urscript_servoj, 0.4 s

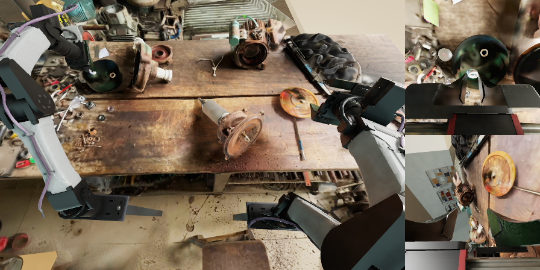R joints -29 69 41 -2 -13 83, 357 -426 184, 85 -22 -48, -47 12 -88, 76. L joints 16 135 127 -48 6 7, 542 457 99, 55 6 -84, 13 -99 1, 28. Camera -18 -68 613, 44 4 -89, 5 -100 -2
servoj([-0.5089, 1.1974, 0.7234, -0.0429, -0.2197, 1.4510]) # right
rq_move(31) # right
servoj([0.2869, 2.3640, 2.2119, -0.8447, 0.1027, 0.1273]) # left
rq_move(172) # left

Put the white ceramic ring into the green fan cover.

rq_move(32) # right
servoj([0.2712, 2.5602, 2.3441, -0.7545, 0.0280, 0.0333]) # left
rq_move(255) # left
